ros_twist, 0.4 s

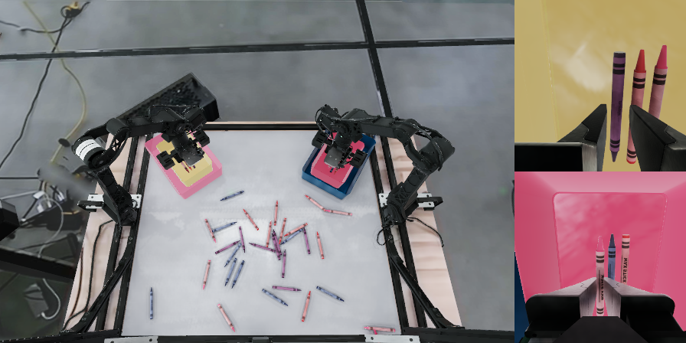R 217 -279 40, 0 0 -100, -53 -85 0, 7. L 224 266 32, 0 0 -100, -61 80 0, 16. Camera -296 10 1036, 42 0 -91, -1 -100 0

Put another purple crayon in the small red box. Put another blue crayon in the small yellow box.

right_twist: {linear: {x: -0.003, y: -0.001, z: -0.005}, angular: {x: 0.00, y: 0.02, z: 0.00}}
right_gripper: {position: 0.022}
left_twist: {linear: {x: 0.000, y: 0.000, z: 0.001}, angular: {x: 0.00, y: 0.00, z: 0.00}}
left_gripper: {position: 0.016}
